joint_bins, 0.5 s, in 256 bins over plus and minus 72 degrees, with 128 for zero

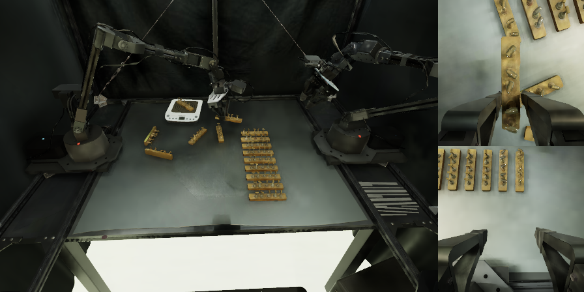R joints -73 -52 60 33 73 -79, 95 -322 161, 1 57 -82, 100 -1 1, 54. L joints 20 28 -7 -14 57 50, 156 -26 68, -11 -28 -95, -94 35 1, 22. Camera -696 24 588, 79 -3 -62, -4 -100 -1

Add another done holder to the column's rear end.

128 128 128 128 128 128 255 123 151 88 138 140 91 0
